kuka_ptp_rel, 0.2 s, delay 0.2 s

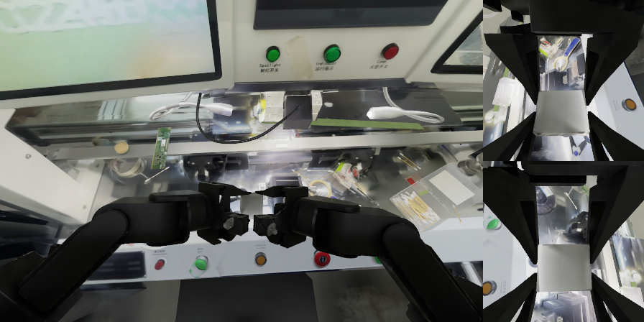R joints 4 22 28 -125 6 52 39, 360 -15 207, 40 68 -62, 86 -4 51, 55. L joints 2 -31 -35 122 -2 -47 -28, 357 18 213, 29 -77 -56, -87 3 -49, 53. Torso joints 20. Base. Camera 217 24 642, 50 0 -87, 0 -100 0

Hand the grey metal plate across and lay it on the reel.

R: PTP_REL {A1 0.00, A2 0.00, A3 0.00, A4 0.00, A5 0.00, A6 0.01, A7 -0.15}
R: GRIP(78.3)
L: GRIP(40.8)
